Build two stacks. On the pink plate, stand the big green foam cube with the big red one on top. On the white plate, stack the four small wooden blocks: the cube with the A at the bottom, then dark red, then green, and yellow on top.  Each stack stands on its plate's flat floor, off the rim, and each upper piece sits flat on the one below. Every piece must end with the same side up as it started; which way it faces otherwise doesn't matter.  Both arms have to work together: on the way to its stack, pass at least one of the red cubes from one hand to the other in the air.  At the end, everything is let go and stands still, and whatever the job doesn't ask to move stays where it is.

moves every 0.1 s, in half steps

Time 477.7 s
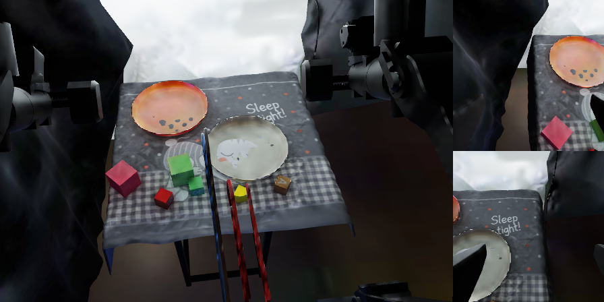C551 R549607378492559580600501509087 L428610369493565576600500510086

L511508503497502499500
L538530510491504496500
L576558516482508492500
L609584514475512489500
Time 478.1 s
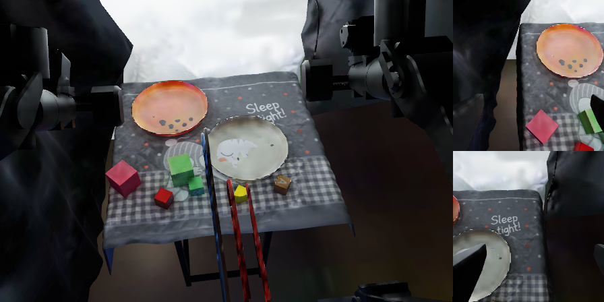C551 R549607378492559580600501509087 L439618370498571570600497505086

L633598502471514494500
L640604487471512498500
L637598470473512501500
L618590460477512504500
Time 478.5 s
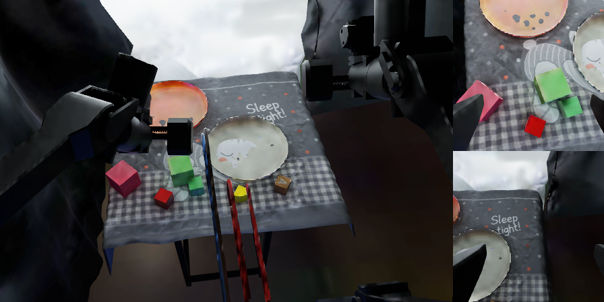C551 R549607378492559580600501509087 L466638366504583555600497497086

L588568461483510507500
L553542472490506506500
L521516488
L503502498
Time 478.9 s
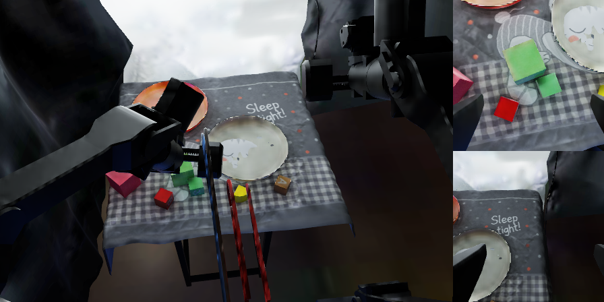C551 R549607378492559580600501509087 L476646361504587549600500493086

hold
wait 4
L500508507500492500500
L501532525497476499500
L499558542496458498500
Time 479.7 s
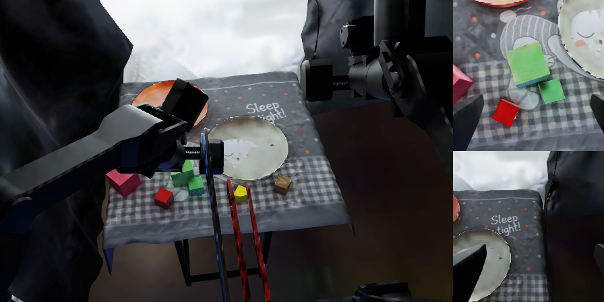C551 R549607378492559580600501509087 L476650364498587549600500504086

L496574549497448499500
L494574542499452498500
L495552528500466500500
L498522513500486500500
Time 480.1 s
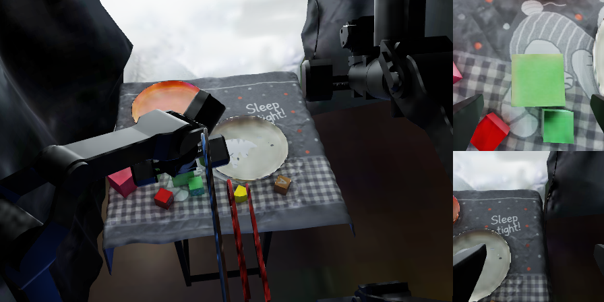C551 R549607378492559580600501509087 L474662371485588546595500531086

L500504504
hold
hold
hold
L500510504500500500486
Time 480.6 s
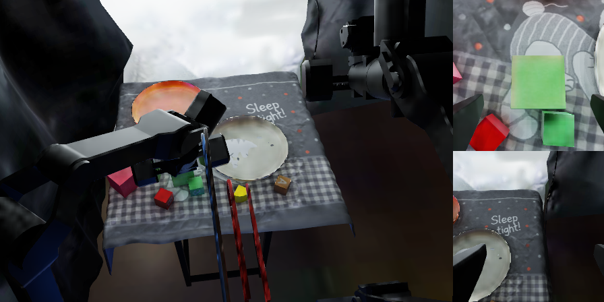C551 R549607378492559580600501509087 L474663372485588546595500532081

L499520510500500500486
L498526513
L497528511500500500505
L497526511
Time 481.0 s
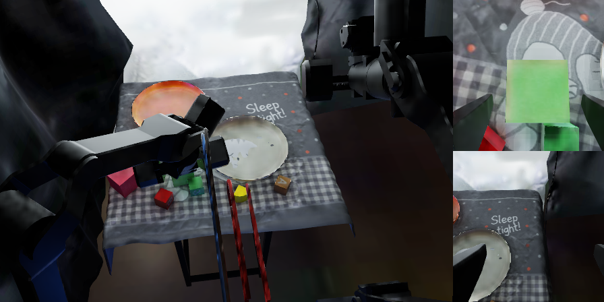C551 R549607378492559580600501509087 L474667374485587546595499532070

L498526513
L497528511498500501490
L497528511498500501490
L497518506498500501472
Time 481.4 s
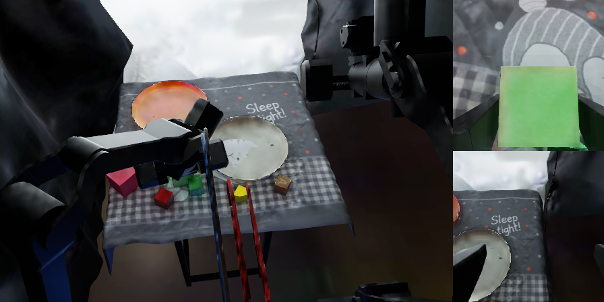C551 R549607378492559580600501509087 L473672376485588546595500532052

L499508503500500500481
L498502501500500500486
L500502500500500500493
L498484504500502500493
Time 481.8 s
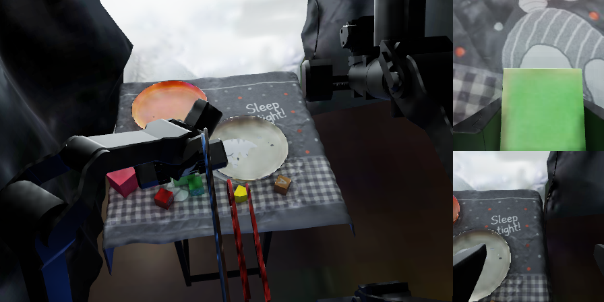C551 R549607378492559580600501509087 L473672377485588546595500532043

L497464511500504500493
L488446539500512500490
L482438565501520502490
L480448566501522502490
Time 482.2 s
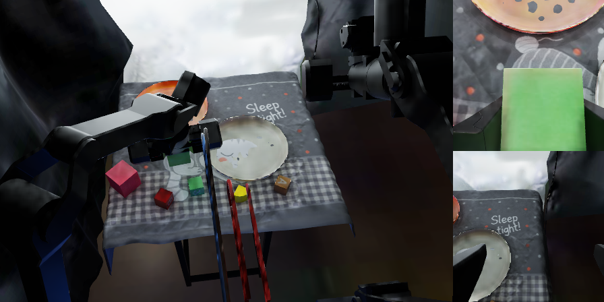C551 R549607378492559580600501509087 L471662386489587548597500523043

L484460553499518503504
L493482527498510501500
L498494508
L502502499500500500490
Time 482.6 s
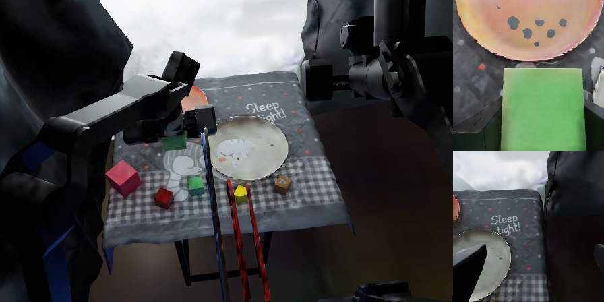C551 R549607378492559580600501509087 L469658391492588548599500516043

hold
L499502498500498500504
hold
hold
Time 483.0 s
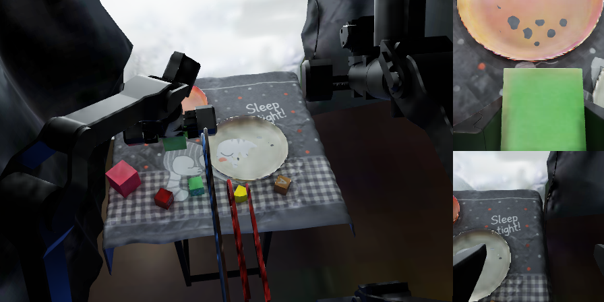C551 R549607378492559580600501509087 L469659391492587548599500517043

L500500500500500500490
hold
L500502509500504500504
L498502533497510499500
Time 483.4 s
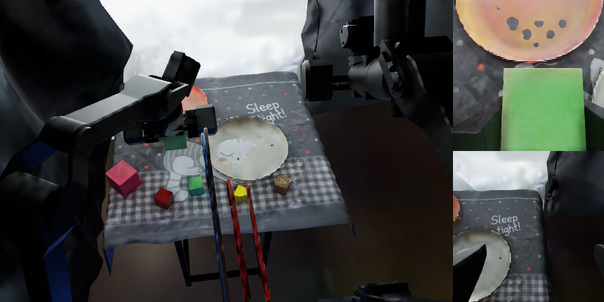C551 R549607378492559580600501509087 L469659393492588548599500516043

L495504563496518500500
L488508588498526501490
L479514597498530501490
L472518597500532500504
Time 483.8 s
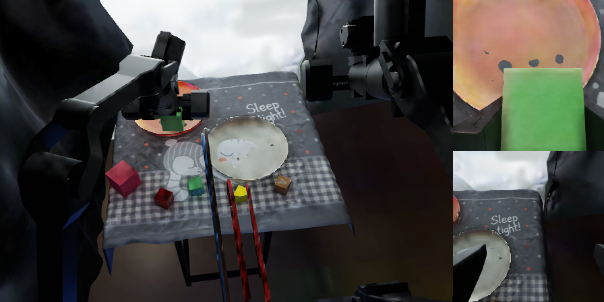C551 R549607378492559580600501509087 L467661409501588547600500498043

L469518587503530501500
L472518569503524501500
L484514541501514502490
L496506516
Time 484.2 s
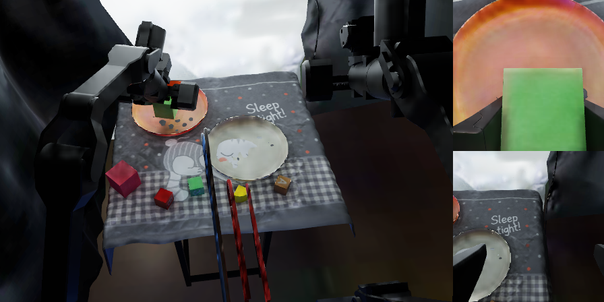C551 R549607378492559580600501509087 L462664421507588547599500484043

L499500503500502500504
hold
hold
L500502500500500500490
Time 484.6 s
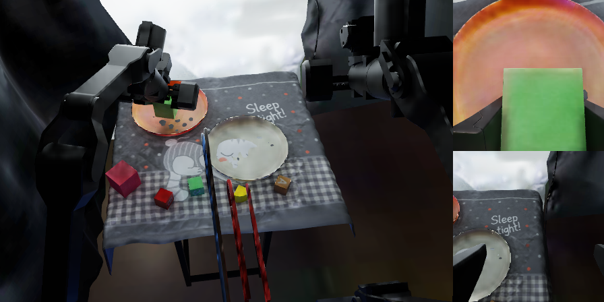C551 R549607378492559580600501509087 L462664421507588547599500484043

L501510506
L501516513500500500504
L500518516
L501518513
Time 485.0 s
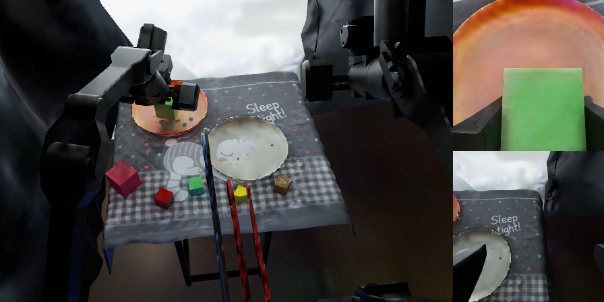C551 R549607378492559580600501509087 L462667423507588547599500484043

L500522512500500500490
L501522511
L503520505499500498504
L500514504
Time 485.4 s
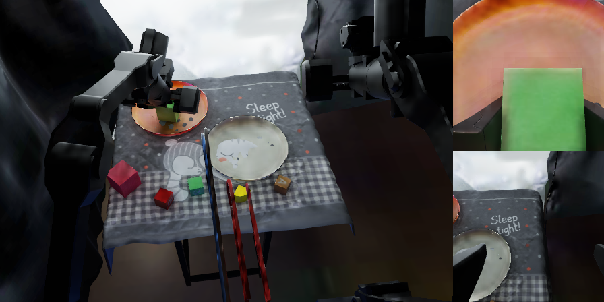C551 R549607378492559580600501509087 L462671425507588547599500484043

L501510502
L501506502501500502490
L500504500500500500527
L499504498500500500527
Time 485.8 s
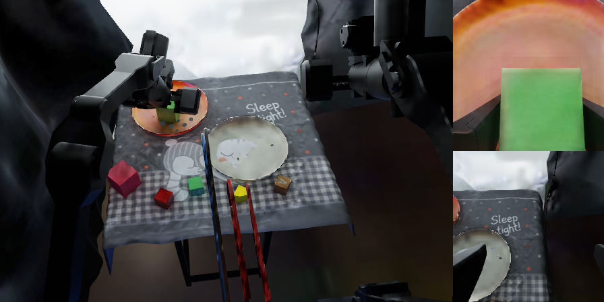C551 R549607378492559580600501509087 L462672425508588547599500484060

L500502500500500500520
hold
L501480490
L496466481
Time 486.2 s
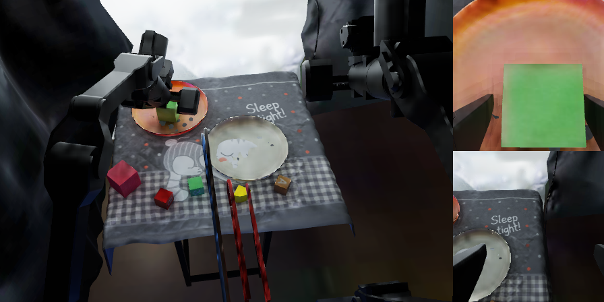C551 R549607378492559580600501509087 L462670424508588547599500484070

L488444468503498498500
L483428459506496499500
L475420457511494499500
L469420458512494498500
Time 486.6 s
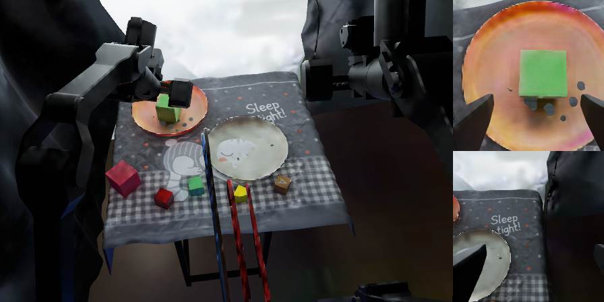C551 R549607378492559580600501509087 L458656416507585552599500486070

L465422455515492498500
L466422457515492498500
L473434465512494498500
L479446471509496500500
